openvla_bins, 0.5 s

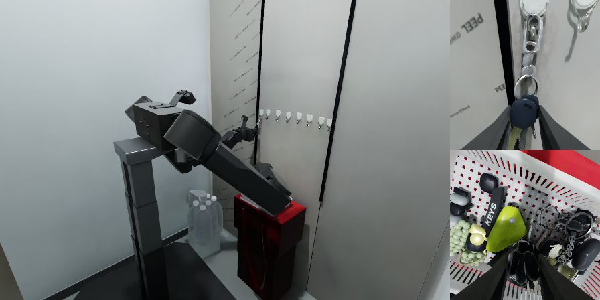R 202 239 1201, 8 87 49, 90 14 -41, 34. L 172 -104 1333, 76 -20 62, 65 27 -71, 31. Base. Camera 878, 0 -94 -34

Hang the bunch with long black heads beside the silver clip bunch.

131 115 128 127 129 132 0 128 128 128 128 128 128 0 128 128 128
